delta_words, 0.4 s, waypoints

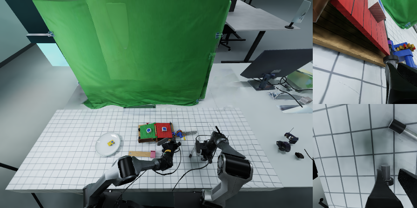R 297 867 286, -13 98 -14, 10 15 98, 32. L 108 860 393, 31 48 82, 76 -64 9, 12. Camera 899, -1 76 65, 100 1 0

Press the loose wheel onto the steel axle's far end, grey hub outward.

R left 4 down 12 near 5 tipnear 1 ccw 1 close 1 L right 0 tipaway 0 close 12
